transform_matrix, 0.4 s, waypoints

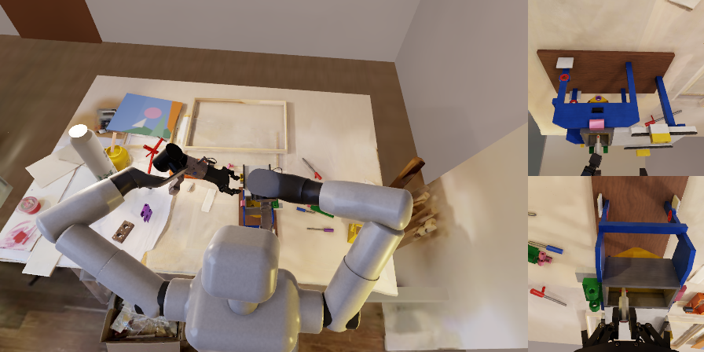R 378 -26 192, 39 2 -92, -11 99 -3, 11. L 404 74 229, 14 -72 -68, 98 18 1, 48. Camera -195 -36 1152, 57 1 -82, 6 -100 3
right matrix: -0.914 -0.110 0.391 0.378 -0.112 0.994 0.018 -0.026 -0.390 -0.028 -0.920 0.192; gripper: 0.011
left matrix: -0.111 0.984 0.137 0.404 0.669 0.176 -0.722 0.074 -0.734 0.011 -0.679 0.229; gripper: 0.048

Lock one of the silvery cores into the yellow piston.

right matrix: -0.915 -0.109 0.389 0.378 -0.111 0.994 0.018 -0.026 -0.389 -0.027 -0.921 0.186; gripper: 0.000
left matrix: -0.112 0.984 0.138 0.404 0.670 0.177 -0.721 0.074 -0.734 0.012 -0.679 0.229; gripper: 0.047
